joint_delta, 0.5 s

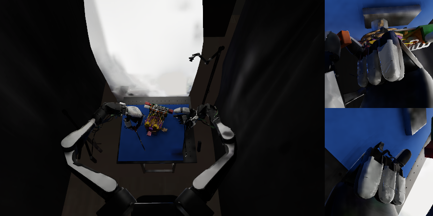R joints -28 -78 111 48 -53 15, 522 -114 71, 60 80 0, 2 -2 100, 41, tips 46 107 67, 49 41 73, 27 75 4, 40 74 -11, 54 71 -26. L joints 14 -63 86 -65 52 122, 402 145 96, -77 -30 -56, 45 -88 -15, 10, tips 31 -92 69, 27 -57 71, 13 -73 13, 26 -76 -3, 41 -77 -14. Camera -139 -24 1206, 53 0 -85, 0 -100 0

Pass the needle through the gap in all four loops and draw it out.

R500500500500500500506t500499500i500501500 L380538432756387185490t500500500i500500500m500500500
